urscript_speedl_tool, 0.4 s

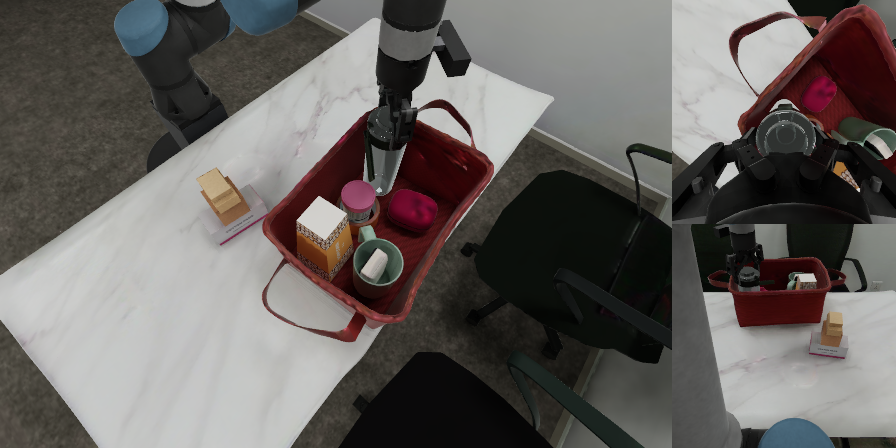R 95 415 408, 0 100 0, 16 0 -99, 85. Camera 603, -1 89 45, 100 1 0

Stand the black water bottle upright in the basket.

speedl(in_tool([0.001, 0.002, -0.160, 0.00, 0.00, 0.00]), a=5)
rq_move(0)
